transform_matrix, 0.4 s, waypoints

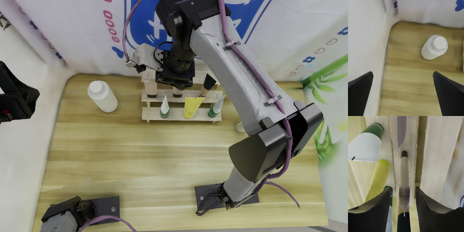R 345 -96 182, 4 21 -98, 99 -11 2, 35. L 275 271 315, 83 -1 -55, -1 -100 1, 87. Camera 85 -20 663, 31 -9 -95, -11 -99 6
right matrix: 0.100 0.994 0.037 0.345 0.972 -0.106 0.209 -0.096 0.212 0.015 -0.977 0.182; gripper: 0.035
left matrix: 0.553 -0.006 0.833 0.275 0.007 -1.000 -0.012 0.271 0.833 0.013 -0.553 0.315; gripper: 0.087

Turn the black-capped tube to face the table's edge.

right matrix: 0.260 0.951 0.167 0.340 0.911 -0.299 0.284 -0.103 0.320 0.079 -0.944 0.248; gripper: 0.048
left matrix: 0.553 -0.006 0.833 0.275 0.007 -1.000 -0.012 0.271 0.833 0.013 -0.552 0.316
